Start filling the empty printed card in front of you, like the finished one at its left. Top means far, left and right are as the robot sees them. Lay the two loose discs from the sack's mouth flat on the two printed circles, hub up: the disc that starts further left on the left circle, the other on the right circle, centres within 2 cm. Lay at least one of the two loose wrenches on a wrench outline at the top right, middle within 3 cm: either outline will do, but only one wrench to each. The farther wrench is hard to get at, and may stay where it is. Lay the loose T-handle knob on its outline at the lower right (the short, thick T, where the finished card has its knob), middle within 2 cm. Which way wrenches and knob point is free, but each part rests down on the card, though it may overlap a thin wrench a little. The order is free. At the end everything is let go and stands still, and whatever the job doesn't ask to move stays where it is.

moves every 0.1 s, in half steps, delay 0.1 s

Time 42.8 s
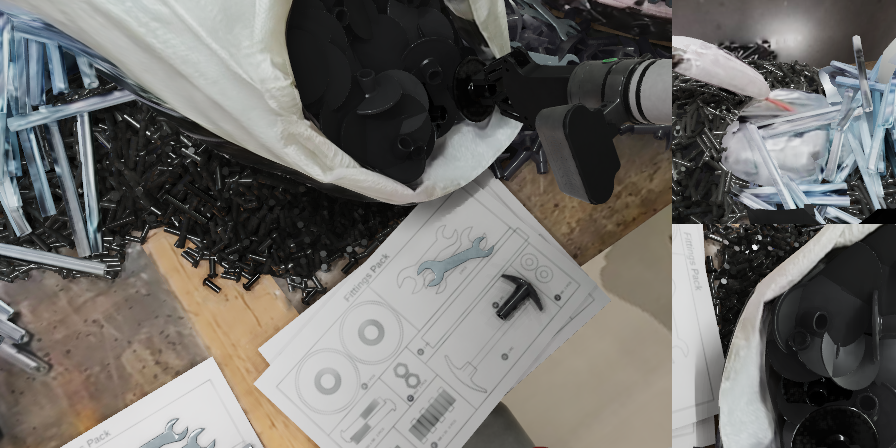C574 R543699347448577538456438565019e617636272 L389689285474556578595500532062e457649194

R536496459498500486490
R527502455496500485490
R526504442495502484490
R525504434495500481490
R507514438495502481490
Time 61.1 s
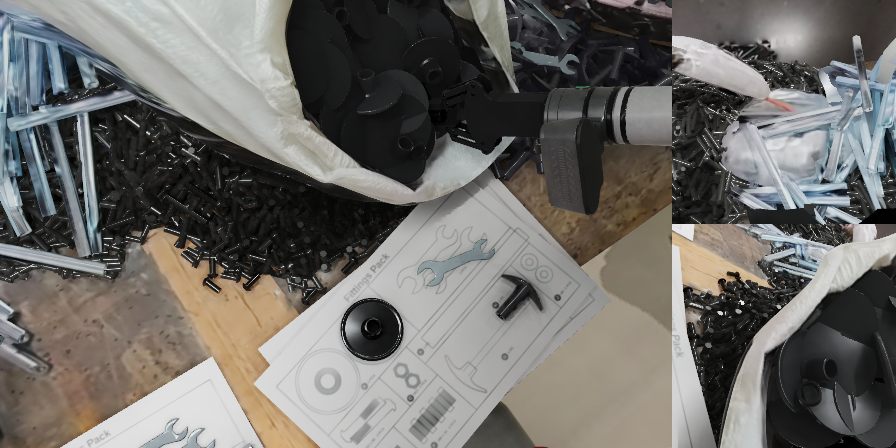C574 R528707344422557526474432569019e613616297 L389689285474556578595500532062e457649194

R504460468
R515466471500502497490
R530480457496502489490
R538490446495500484490
R533496463498500486490
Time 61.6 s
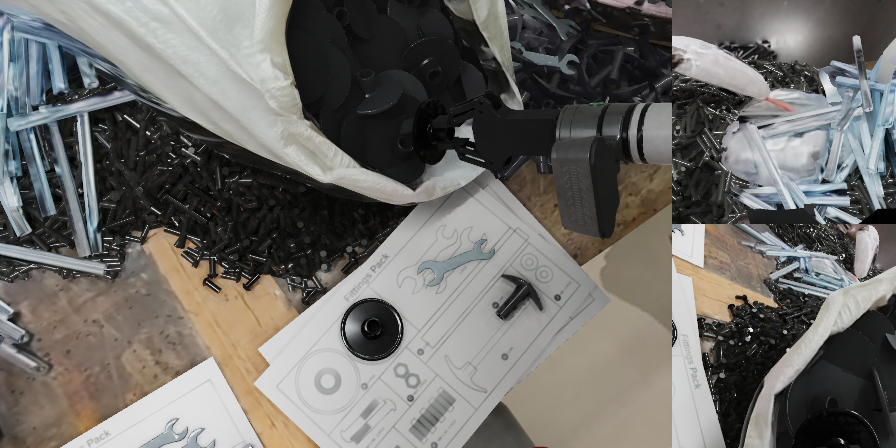C574 R531699332425561524471436571019e622608293 L389689285474556578595500532062e457649194

R532498461498502486490
R534498445495500484490
R538498433492500481490
R529500465498500486490
R513508460498500486490
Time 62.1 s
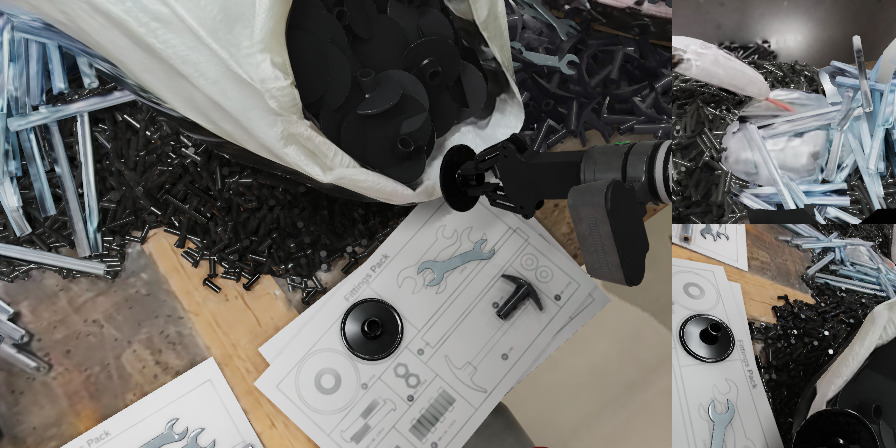C574 R537699320432570522463442573019e627602289 L389689285474556578595500532062e457649194

R505518444496500482490
R498518426493500482490
R501514456496500489490
R487516458496500489490
R476522449495500484490
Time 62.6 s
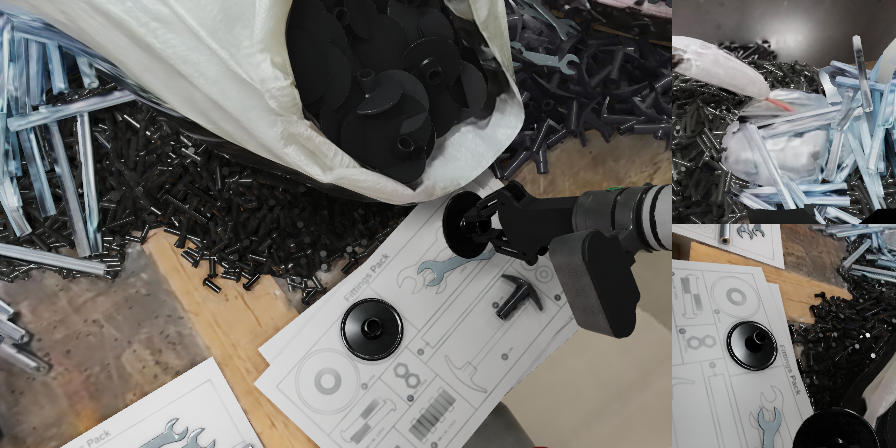C574 R539704307445581520456452576019e628607286 L389689285474556578595500532062e457649194

R460520437494498485490
R473512462497498490490
R466510462496498489490
R454512458494500485490
R436508446494498485490e413586519
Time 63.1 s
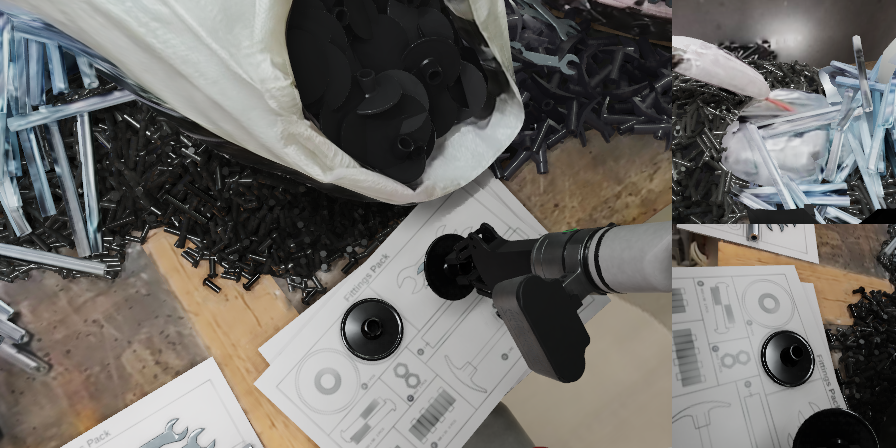C574 R532708296455588516451461578019e620619288 L389689285474556578595500532062e457649194

R456504462497496490490e438560506
R452502461494498491490
R449508461494500485490
R430506450492496487490
R454502465496496492490
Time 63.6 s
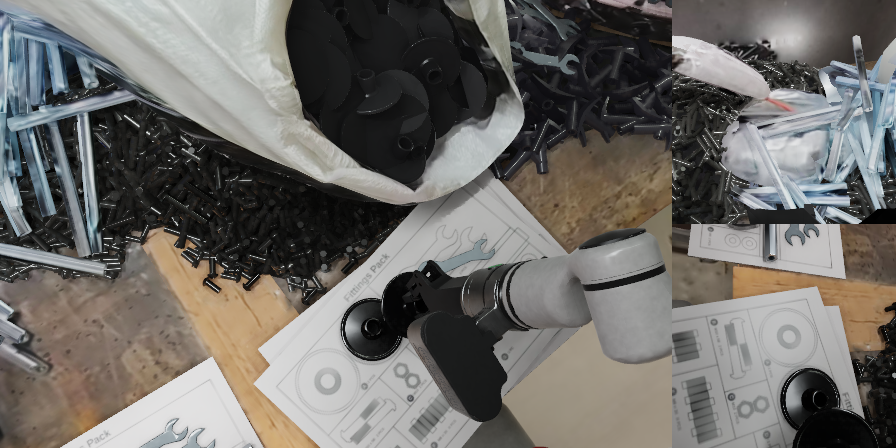C574 R521710286467594511447472580019e598634292 L389689285474556578595500532062e457649194

R454502465497496490490
R452508461496500485490
R432504448492498487490e382522483
R455502463496496492490e425512486
R456506462496496489490
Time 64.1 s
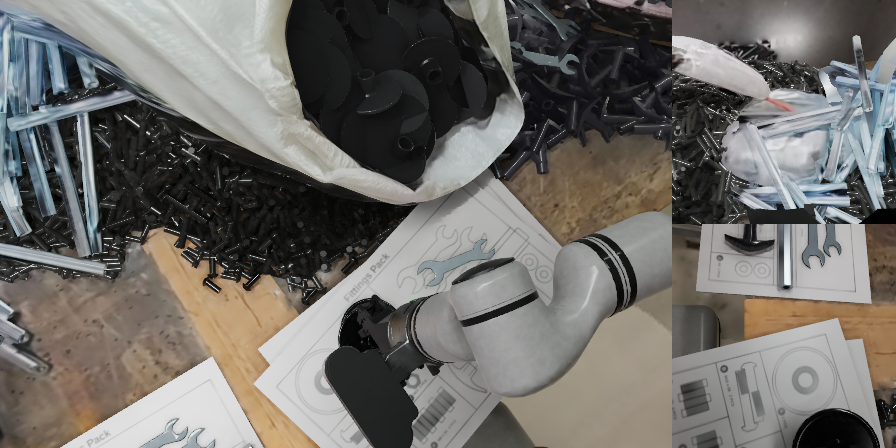C574 R509712277478597507443481580019e574639292 L389689285474556578595500532062e457649194

R453514459495500484490
R442508454492498487490
R458520463494496488490e423478489
R473528477497498488490e440474497
R478526486497498490490
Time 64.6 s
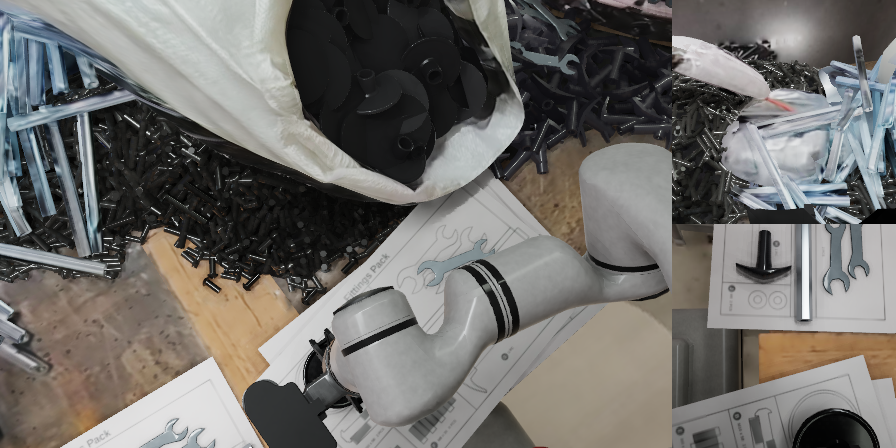C574 R500717269492600503442493581019e555638288 L389689285474556578595500532062e457649194

R483514489
R490512493498498496490
R494516498e478478509
R494516498498500496490e479474514
R495514506
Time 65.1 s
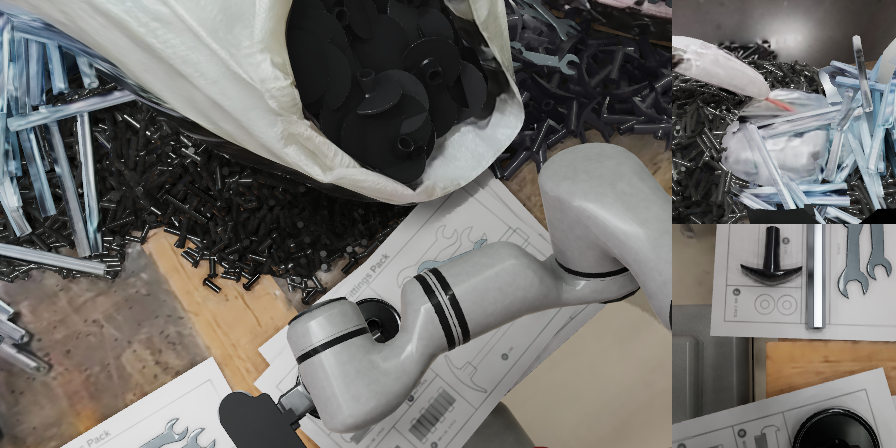C574 R498722266498600500441498581019e548634287 L389689285474556578595500532062e457649194

R494514505500500497490
R497514500
R494512498498498499490e484484505
R496510499e483478509
R495502506
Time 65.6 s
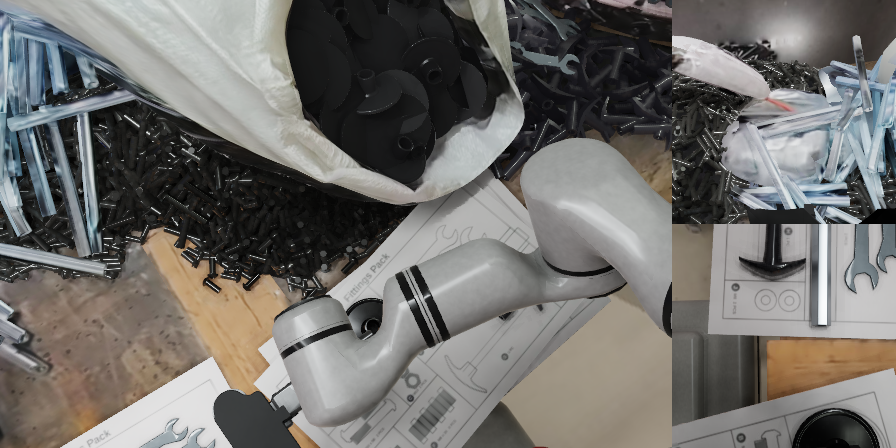C574 R498725266501600499441501580019e545632287 L389689285474556578595500532062e457649194

R496498505
R496498505
R496500505
R496500505
hold
hold
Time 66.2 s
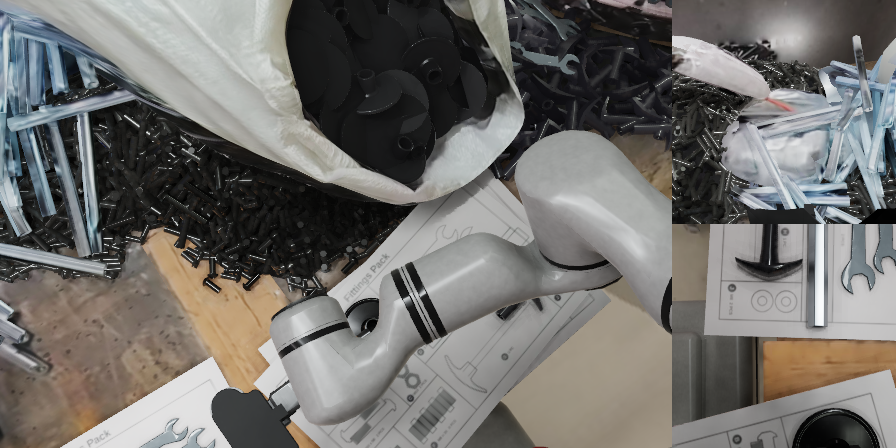C574 R497725266500600499441501580019e544630288 L389689285474556578595500532062e457649194

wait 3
R500500500500500500516
R500500500500500500516
R500500500500500500514
hold
hold
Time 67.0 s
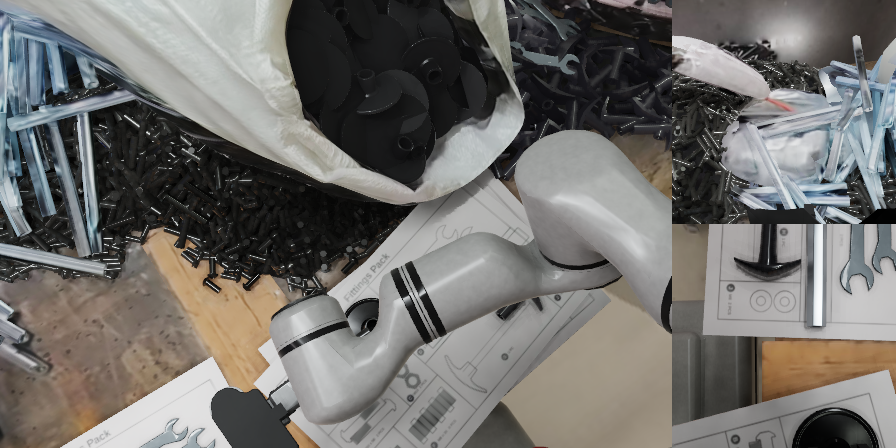C574 R497725267500600499441501580033e544630289 L389689285474556578595500532062e457649194

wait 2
R500476500
R500452500
R509434502
R518426506
R526436509e508462536
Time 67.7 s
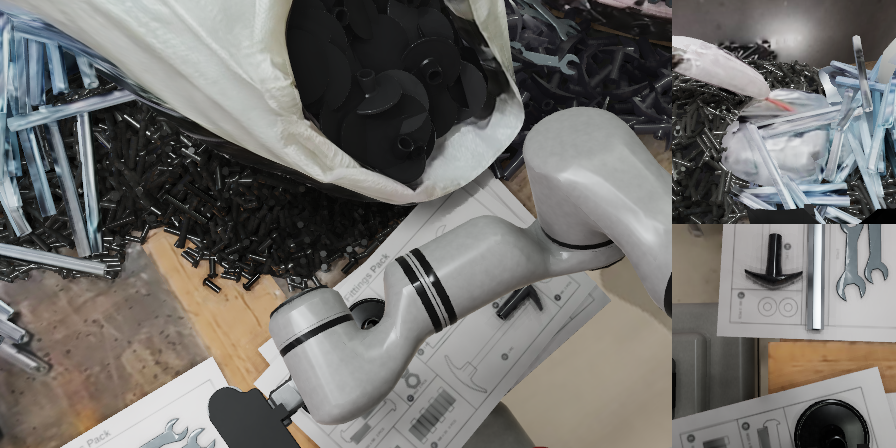C574 R499713266500600499440501580033e544626292 L389689285474556578595500532062e457649194

R530448510e512464534
R521472509
R506490505
hold
hold
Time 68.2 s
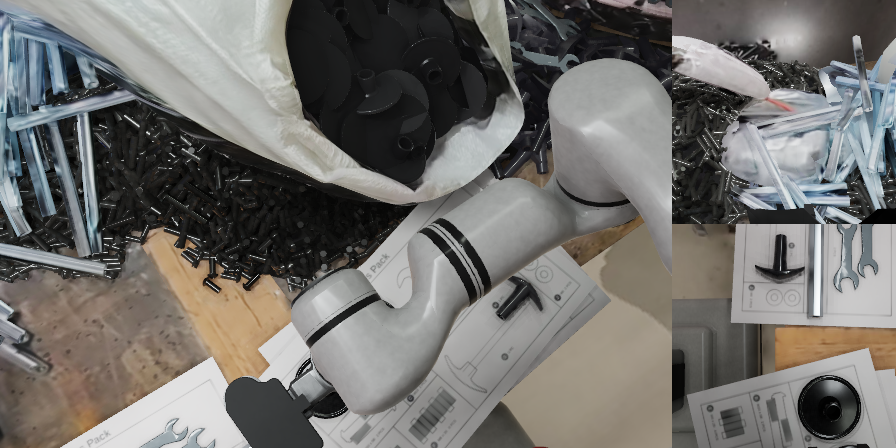C574 R503707268500600500440501580034e546622297 L389689285474556578595500532062e457649194

hold
hold
hold
hold
hold
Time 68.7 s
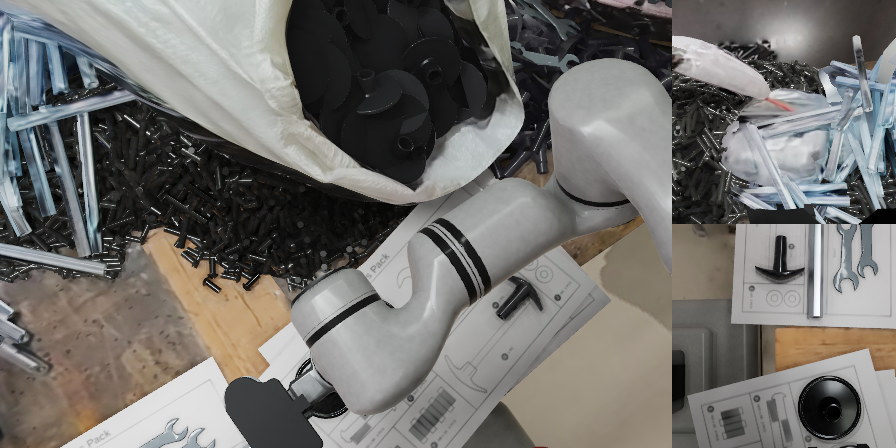C574 R503707268500600499440501580034e546622297 L389689285474556578595500532062e457649194

hold
hold
hold
hold
hold
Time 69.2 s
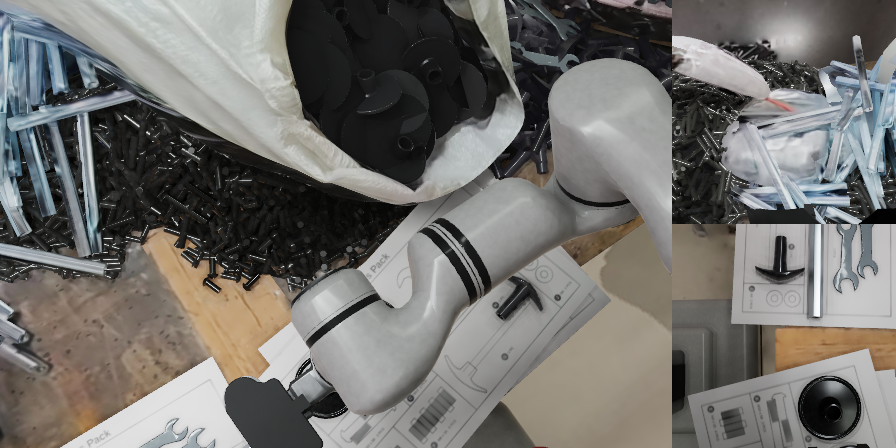C574 R503707268500600499440501580034e546622297 L389689285474556578595500532062e457649194

done
